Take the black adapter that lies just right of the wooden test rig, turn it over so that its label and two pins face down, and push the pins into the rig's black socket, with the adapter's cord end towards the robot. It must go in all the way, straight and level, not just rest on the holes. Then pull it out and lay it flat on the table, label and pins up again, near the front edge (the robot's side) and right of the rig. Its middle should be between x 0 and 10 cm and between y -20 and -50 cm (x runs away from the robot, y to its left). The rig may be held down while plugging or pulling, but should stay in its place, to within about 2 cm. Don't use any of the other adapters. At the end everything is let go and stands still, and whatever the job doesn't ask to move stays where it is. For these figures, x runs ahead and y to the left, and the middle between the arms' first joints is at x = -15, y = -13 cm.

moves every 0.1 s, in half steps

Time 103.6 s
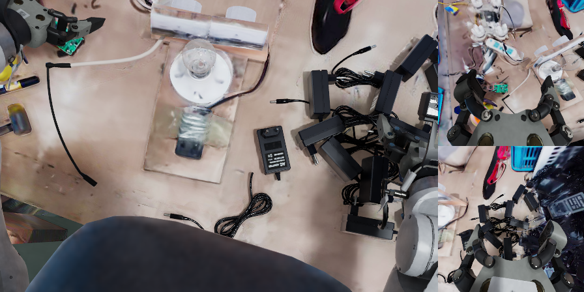C580 R579707298514559579598500482121e551701179 L443697344547556569581503442121e418696231

R472504501485496500495 L509498490489500500500
R447506502468492502495 L518496480478500500500
R431498511466488501493 L524486479477502501492
R434494512466488501500 L523486482477502503492e452486537
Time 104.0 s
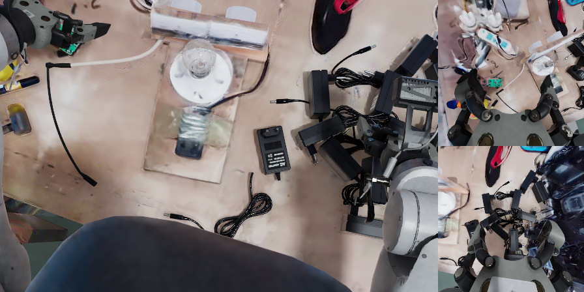C580 R569710297510576565599498487115e557699189 L447697340547566559582494443116e416695236

R432500508466486501494 L521486483477502503491e438480538
R438500506465486499495e795344583 L518494480476504505495
R465518484456486488493e751312603 L519494484477502503494
R482524477453490485495e659316615 L513496484476502503500e396442547
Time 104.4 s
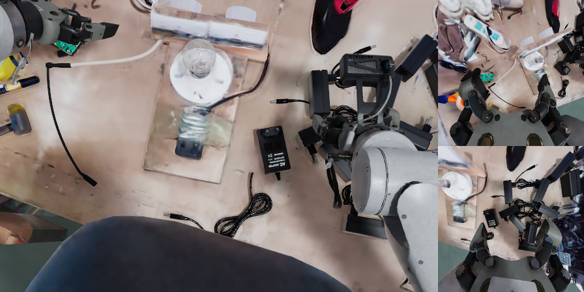C580 R551712297499589545600503498107e590680205 L451695336547575546581484444108e402689244

R480520482456492488494e580348612 L511496485476502503493e402434551
R468512489461490490500 L507498486476502505495
R458508493465488493493 L510498487476502505493
R445512488464488497495 L511496489476502503500e449432551
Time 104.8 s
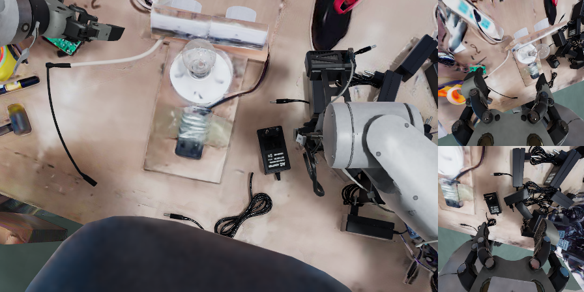C580 R543716292499599517600500505100e597659224 L454695333546583531581474448100e388677254

R448514489475490497493 L507496491476502503494e455430549
R451516490484492498495 L503498492476500505500
R453520485491492499493 L505496491476500503493
R457520485497494499500 L507496491475502502495e481440542
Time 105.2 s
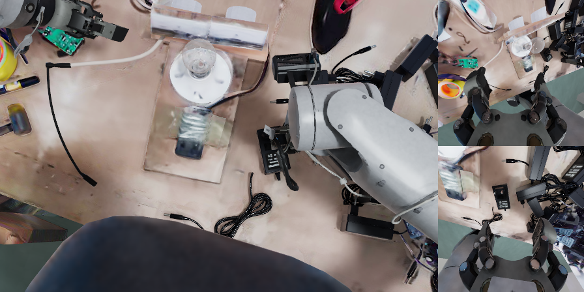C580 R533719290500600507599499510092e592654234 L456694330546588515581466452093e382666262

R462520487498494501494e489484520 L504496494476500503493
R466522486498492501500e490478519 L503498497477500503500
R483516494501494497493 L506496493477502503494
R483518494499494498495 L502498495476500503500e497440536
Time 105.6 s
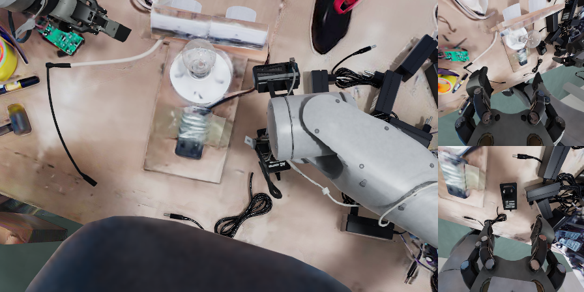C580 R528723288500600506599499514085e590652236 L457694328545589499581459458086e381656270

R488512496 L500498500486500503500
R493514499500496500495e497482510 L496498502486498503495
R497516499e500476511 L502498495481500501495
R503510501499496498500 L499498498486500502500
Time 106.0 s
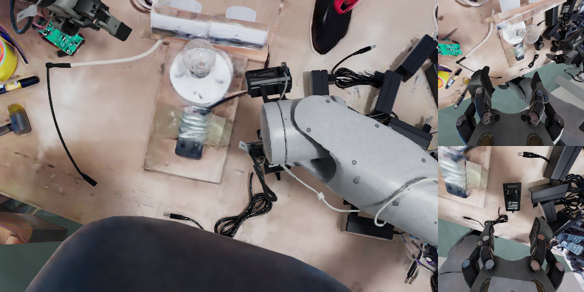C580 R526726287499600505599500517080e589650238 L458693327544589488582455464080e382649274

R503510501 L500498500486500502500
R501512502 L501498497481500501500
R499510498500498500500 L499498498486500502500
R499512498500498500493e499484507 L497498499484500502492
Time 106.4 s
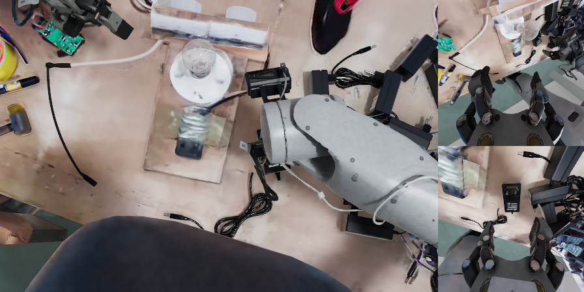C580 R526728287499600505598500518079e589650238 L458693327544587478582451469079e383643278

R500512500500498500493e499482507 L500498496477500503492
R503506503499498498495 L498498501486500503495
L500498504
hold
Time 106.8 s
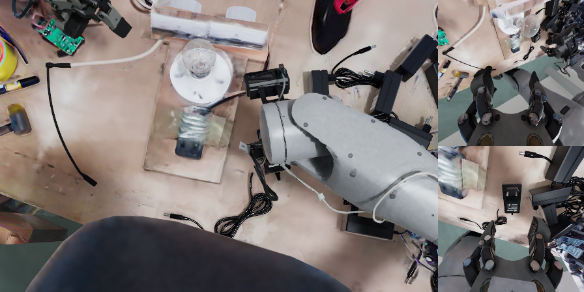C580 R526729287499600505598500519073e588649239 L458693327543586471582450473073e385637281

hold
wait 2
R500522500500500500494
R501542502500500500494
R502552499500500500490
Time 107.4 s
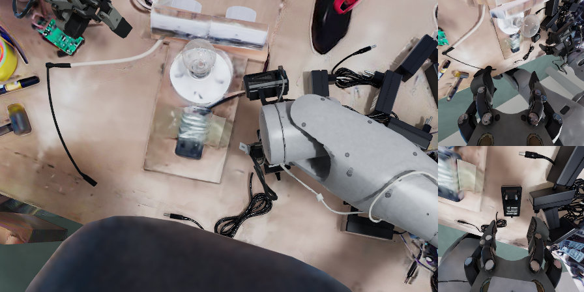C580 R527734288499600505598500519067e588651239 L458693326543586471582450473073e385637281

R499548498500500500493
R499542498500500500495
R499540498
R499534498
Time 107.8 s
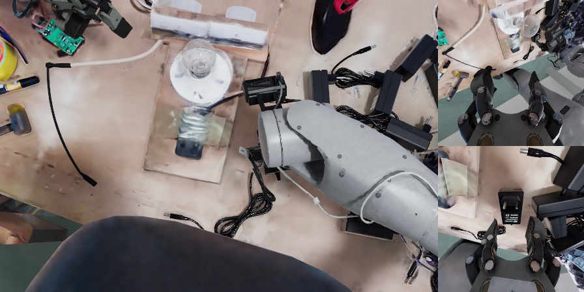C580 R527742288499600505598500519061e586655239 L458693326543586471582450473073e385637281

R499530498
R499518498
R499516498
R498516501
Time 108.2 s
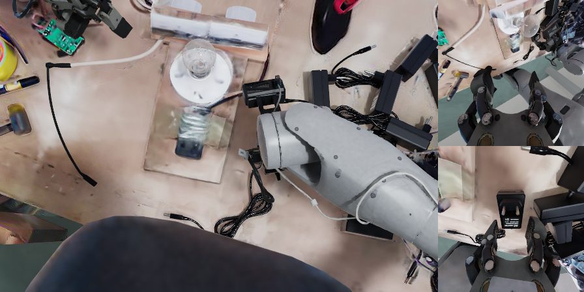C580 R527745288499600505598500519061e585657238 L458693326543586471582450473073e385637281

R499514498
R499514498
R500516500
R500512500
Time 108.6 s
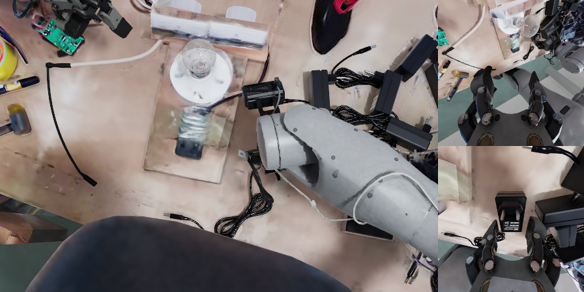C580 R527748288499600505598500519061e584658238 L458693326543586471582450473073e385637281

R499510498
R498512501
R500510500500500500460
R500504500500500500460
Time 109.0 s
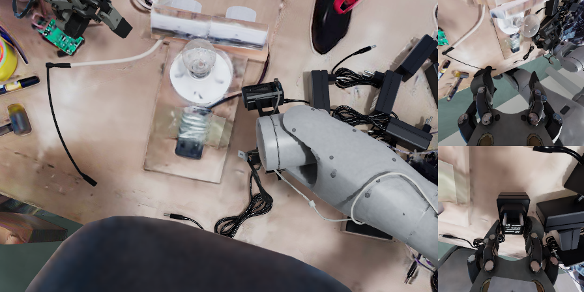C580 R526749288499600505598500519052e584659238 L458693326543586471582450473073e385637281

R500502500500500500460
R500502500500500500460
R500502500500500500460
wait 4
R500476500 L519502477498498490500
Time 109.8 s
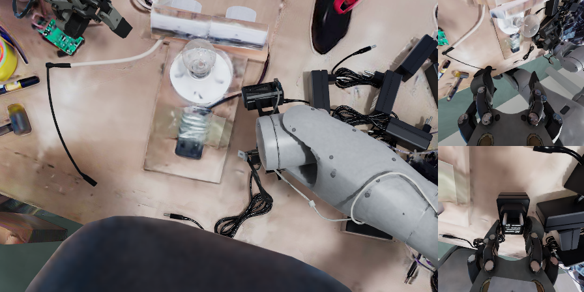C580 R526749288499600504598500519052e584658238 L459692326544585471581448473073e385638281

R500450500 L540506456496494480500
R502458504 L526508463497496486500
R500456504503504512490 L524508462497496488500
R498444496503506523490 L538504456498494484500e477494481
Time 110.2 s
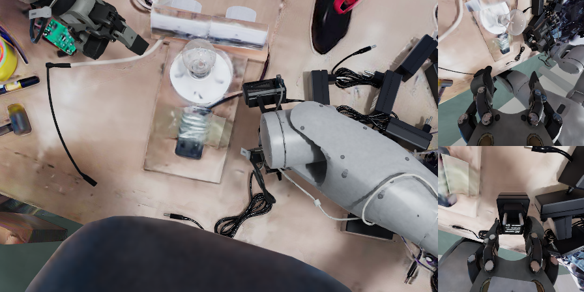C580 R526740287494600504598505518052e588655237 L467693318555578471575438477073e381639277

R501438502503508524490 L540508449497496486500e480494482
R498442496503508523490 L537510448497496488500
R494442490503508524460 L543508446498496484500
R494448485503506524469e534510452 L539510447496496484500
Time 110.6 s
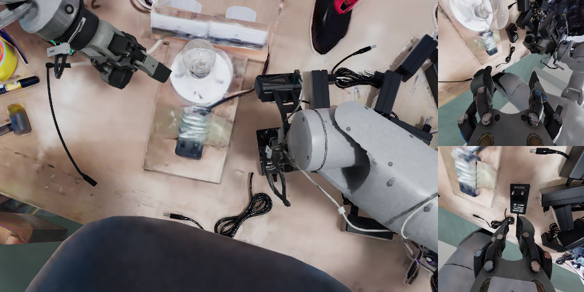C580 R524728285477597507597521514010e595654230 L476694308564571472569430480073e377639274

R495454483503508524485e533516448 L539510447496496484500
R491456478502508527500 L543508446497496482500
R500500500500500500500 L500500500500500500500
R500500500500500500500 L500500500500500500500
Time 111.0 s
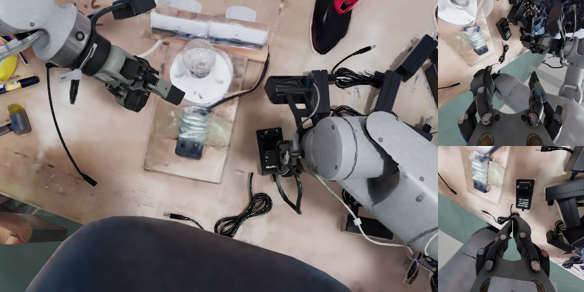C580 R523723283468595508594531512000e599656223 L481695302569566472564425482073e376641272

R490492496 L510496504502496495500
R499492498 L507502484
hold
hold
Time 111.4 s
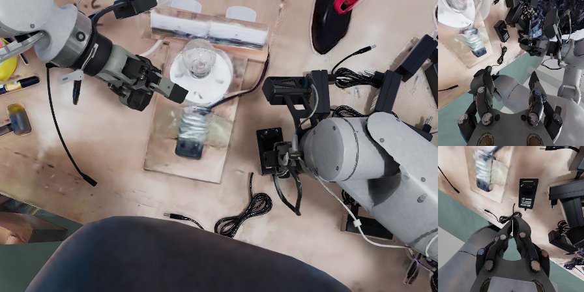C580 R522722283466594508594532512000e599656223 L482695301571565472563424483073e376641272

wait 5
R504510505499500492524
R508522510500500483524
R506524510498498479540
R504520509498498479529
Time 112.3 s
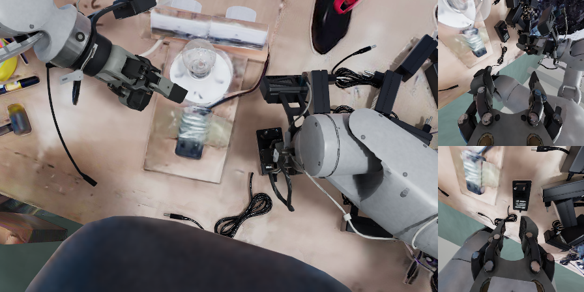C580 R524726284477597508597522512036e597655227 L482695302571565472563424483073e376641271

R501510508499498487518
R500510506499498487529
R505512507498498484525
R502510504498498486517
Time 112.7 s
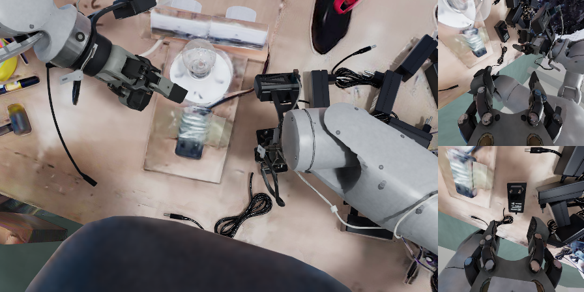C580 R525729286486599507598513512070e593654232 L482695302571565472563424483073e376641271

R502508506498498486500
R504510505497498482500
R500506506499498487500
R500506504501498491500
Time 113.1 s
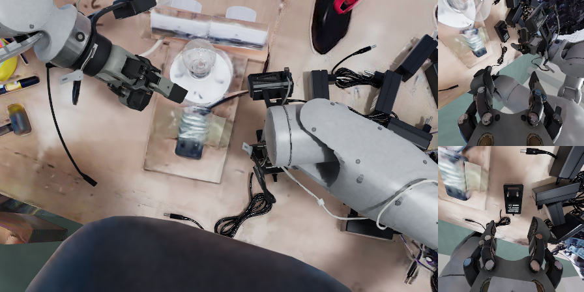C580 R525730287496600506599504513072e590652237 L482695302571565472563424483073e376641271

R504508505500500489500
R501506502499500492500e488484518
Re494486511
R503498503
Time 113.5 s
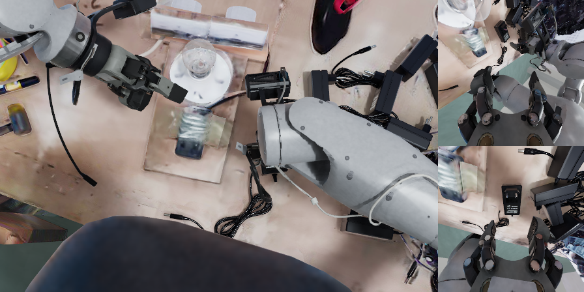C580 R525731287499600505599500513072e588650239 L482695302571565472563424483073e376641271

hold
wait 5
R499520498500500500496
R498540496
R499550492498500501492
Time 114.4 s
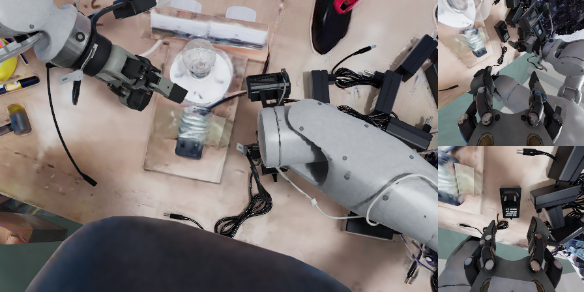C580 R526736287500600506599500513068e587652239 L482695302571565472563424483073e376641271

R497546493498500501495
R498540496
R498536496
R499530498
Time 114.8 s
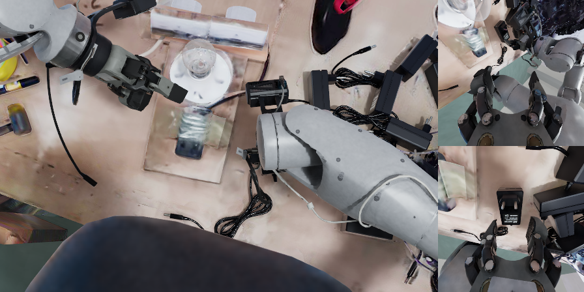C580 R526743287499600505599500513065e586656238 L482695302571565472563424483073e376641271

R498526496
R497516499
R497516499
R497516499
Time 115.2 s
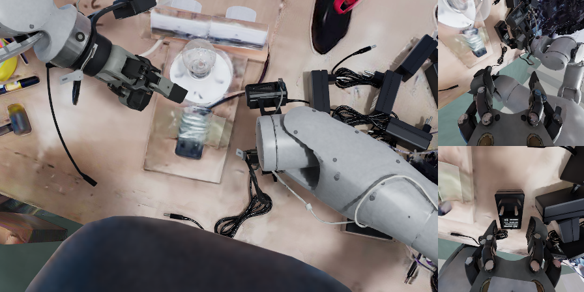C580 R526746287499600505599500513065e585658238 L482695302571565472563424483073e376641271

R498514496
R499512498
R498514501
R497512499e495516493
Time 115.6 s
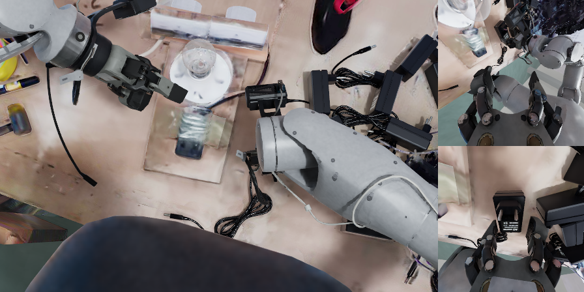C580 R526748287500600505599500513065e585659237 L482695302571565472563424483073e376641271

R497510497e497516493
R497510497
R499508498500500500460
R498504501500500500460
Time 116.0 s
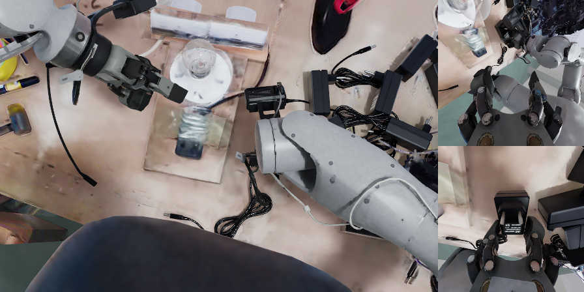C580 R526750286500600505599500513053e584661237 L482695302571565472563424483073e376641271

R498502501500500500460
R497500499500500500460
R497500499500500500460
R497500499500500500460
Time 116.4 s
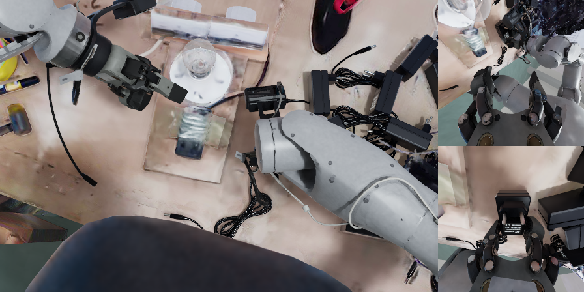C580 R526750286500600505599499513053e584661237 L482695302571565472563424483073e376641271

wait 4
R498470501502500504490 L515504483500498494500
R500440500 L528506467498496486500
R503446507502500504490 L521506468495498489500
R502446504504504516490 L518506471496498491500
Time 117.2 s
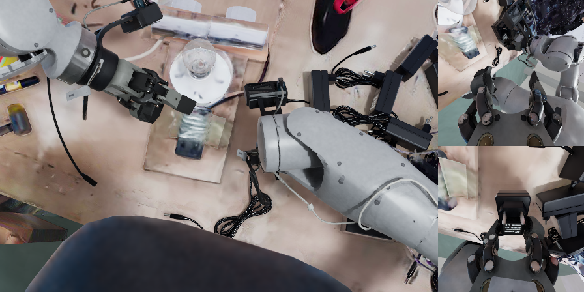C580 R525741286496600505599503513053e587658236 L486696297576559473557420485073e375642270

R498436496502506527490 L525506471497498488500
R501436497503508524490 L523506467497498488500
R499438492504508526490 L524508469497498488500
R490434480504508531490 L527508470497496486500
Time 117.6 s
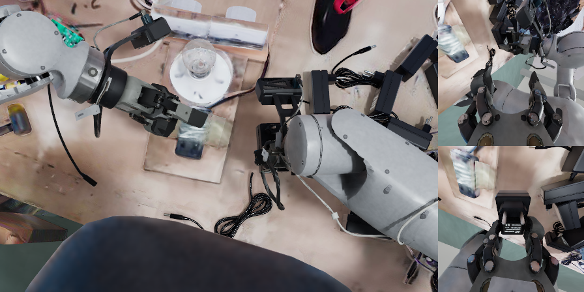C580 R523729284477597508597522509053e595657228 L491696292582552475550414487073e374644268

R496450484503508524490e531514449 L520508475496498491500
R493454483502508527490e527520444 L524506475495498489500
R487450473502508536490 L531504476496496484500
R489448472505510539490 L533508474495496483500
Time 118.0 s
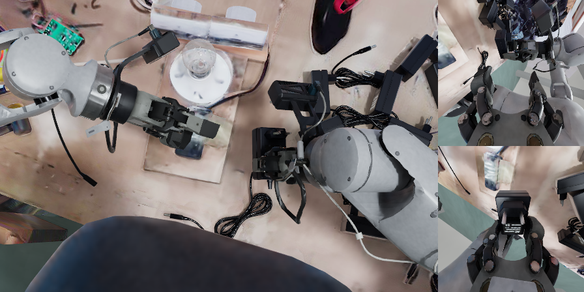C580 R520718280456589511590543505053e601660216 L496697288587543476542410490073e374647268

R491454473504512537490 L530508477495496483500
R492462475502512538490 L527508482495496483500
R494466479502510538490 L526508485495496483500
R496472480502510538490 L523506488495496483500
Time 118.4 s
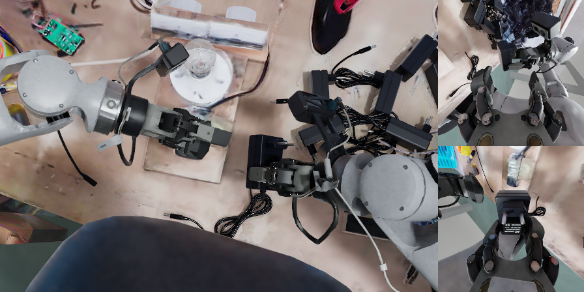C580 R516710275434573517574567501053e606662202 L502697285593530478530405493073e376652267

R497474482502512538490 L521506489495496483500e511536489
R500478483502512538490 L520508492495496483500e511536489
R500480485502510538490 L519506492495496483500
R499484487502510538490 L517506493496494484500
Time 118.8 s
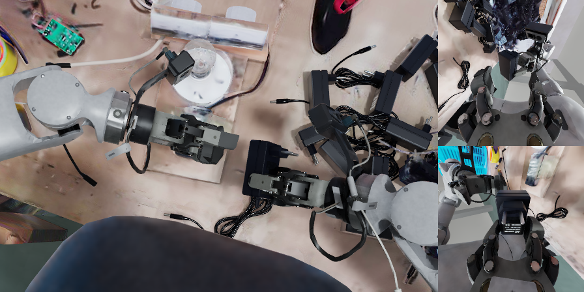C580 R514704272417551523552585500053e607662191 L506698284597518481517402496073e378657265

R501488491502512536490e496510454 L516506491496494484500
R504496494500508522490e494510470 L510506492496498491500
R502496495500506522490 L509506494496498491500
R500488496501508530490 L509502496498498486500
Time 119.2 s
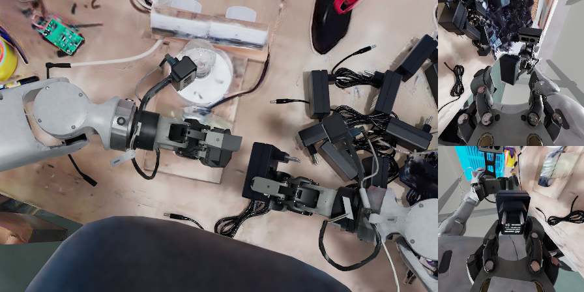C580 R514701271410533528534594499053e607663185 L508698283598508483508400498073e380661264

R502496495500508522490 L507504495498498490500
R502498495501508523490 L507506495496498491500
R498490496503508533490 L509502496497496488500
R500496496501510539490 L511506495497498493500
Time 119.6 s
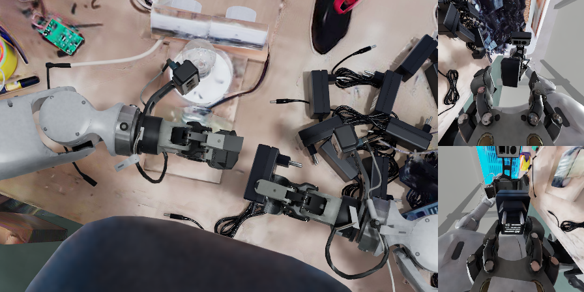C580 R513699270407513534514599500053e605665181 L510698283599501485501400500073e381664264

R498494496501510540490 L510506494
R498500496501506523490 L507502495
R498506496499502507490 L503502497
hold
